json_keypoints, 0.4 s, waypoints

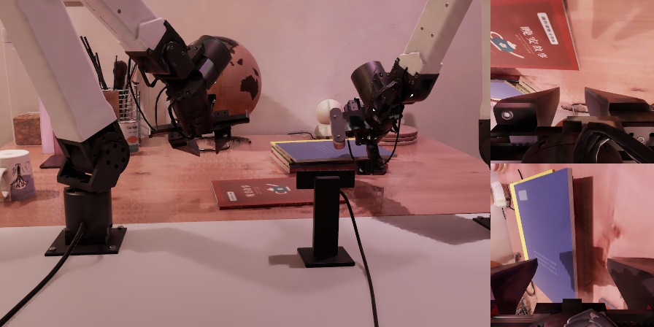R 375 -173 52, 76 7 -64, -65 -2 -76, 87. L 248 139 91, 68 -18 -71, 12 98 -14, 30. Camera -699 153 296, 97 -8 -24, -9 -100 0
{"right": {"points": [283.8, -181.6, 129.8, 409.7, -171.6, 93.3, 340.5, -174.0, 11.5]}, "left": {"points": [166.7, 160.9, 176.6, 250.7, 163.5, 87.4, 244.9, 114.2, 94.6]}}

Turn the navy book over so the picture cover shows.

{"right": {"points": [289.7, -173.6, 127.8, 417.3, -161.3, 98.8, 353.3, -167.2, 12.9]}, "left": {"points": [169.4, 159.0, 182.8, 255.4, 158.9, 95.7, 249.8, 111.0, 103.8]}}
